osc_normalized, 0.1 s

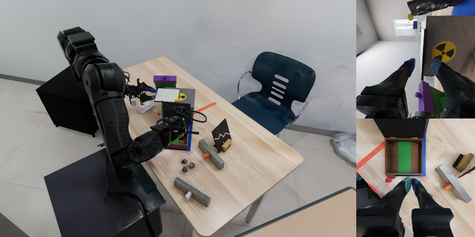R 243 -172 122, 37 45 -81, 77 -64 0, 0. L 299 133 125, 68 -73 1, 2 0 -100, 32. Camera -124 -718 825, 41 61 -68, 83 -56 0

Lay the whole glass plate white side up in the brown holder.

[0.000, 0.000, 0.000, 0.000, 0.000, 0.000, 1.00, 0.024, -0.019, -0.002, -0.006, -0.001, 0.008, 0.35]
